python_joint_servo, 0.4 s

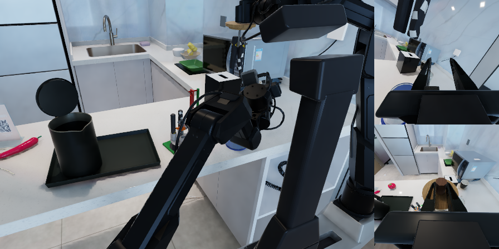R joints 49 105 -127 35 -54 11, 370 -118 462, 98 -7 -18, -7 -100 0, 22. L joints -66 139 -86 -81 27 -11, 328 -184 281, 76 -53 38, -65 -64 41, 45. Camera -278 333 533, 80 -34 -49, -39 -92 0
right.servo_j([0.861, 1.835, -2.223, 0.613, -0.950, 0.185])
right.gripper.move(0.022)
left.servo_j([-1.143, 2.431, -1.506, -1.422, 0.478, -0.198])
left.gripper.move(0.045)

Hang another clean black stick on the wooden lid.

right.gripper.move(0.000)
left.servo_j([-1.203, 2.445, -1.547, -1.447, 0.719, -0.849])
